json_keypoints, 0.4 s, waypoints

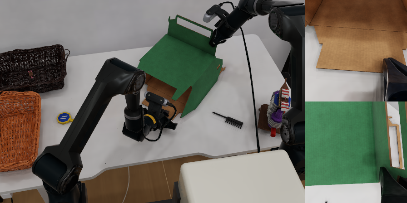R 501 -246 177, 28 34 -90, 71 -70 -4, 2. L 330 -33 14, 63 -56 -54, -66 -75 1, 0. Camera -399 157 989, 63 -12 -77, -19 -98 0
{"right": {"points": [466.9, -287.1, 284.3, 492.6, -238.4, 177.0, 508.6, -254.2, 176.0]}, "left": {"points": [254.1, 33.4, 78.5, 323.6, -40.8, 14.0, 336.7, -25.7, 13.8]}}

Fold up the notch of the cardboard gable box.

{"right": {"points": [456.1, -290.4, 280.6, 480.8, -245.6, 171.6, 495.8, -258.8, 171.4]}, "left": {"points": [249.3, 40.2, 68.9, 315.7, -30.7, -2.2, 328.8, -15.7, -2.1]}}
